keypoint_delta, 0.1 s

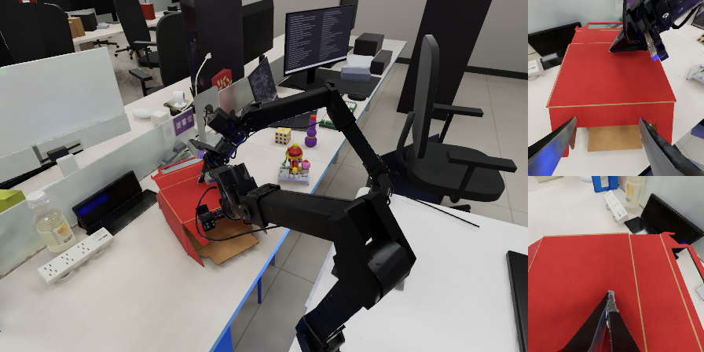R -186 551 736, -61 68 -40, -55 0 83, 0. L -106 541 596, -42 63 65, 84 0 54, 87. Camera 688, 0 59 81, 100 0 0

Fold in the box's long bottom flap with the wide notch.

R500505501501504506502504506 L505519507497499502494500491
